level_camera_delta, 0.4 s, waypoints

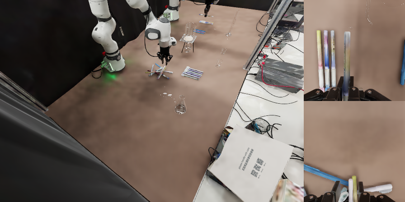R 48 774 963, 0 100 0, 86 0 -51, 32. L 551 737 1695, -1 100 -4, -53 -4 -85, 11. Camera 840, -7 81 59, 100 8 0

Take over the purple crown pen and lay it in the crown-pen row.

R502503500500500500501 L520561512505500498489
